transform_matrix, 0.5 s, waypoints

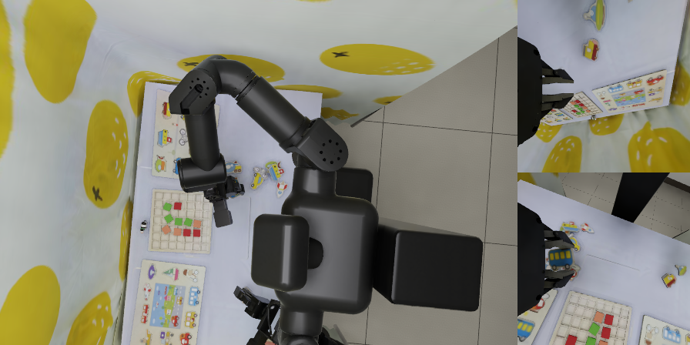R 209 -110 125, -29 13 -95, 91 34 -24, 46. L 150 207 140, 64 -23 -73, 67 -28 68, 22. Camera 129 -119 1473, 0 -5 -100, -100 -10 0
right matrix: -0.294 0.909 -0.295 0.209 0.930 0.343 0.130 -0.110 0.219 -0.236 -0.947 0.125; gripper: 0.046
left matrix: 0.366 0.674 0.642 0.150 0.931 -0.282 -0.234 0.207 0.023 0.683 -0.730 0.140; gripper: 0.022

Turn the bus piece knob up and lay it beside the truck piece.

right matrix: -0.148 0.818 -0.556 0.282 0.727 0.471 0.500 0.063 0.671 -0.330 -0.664 0.179; gripper: 0.031
left matrix: 0.374 0.359 0.855 0.214 0.893 0.110 -0.436 0.149 -0.250 0.927 -0.279 0.172
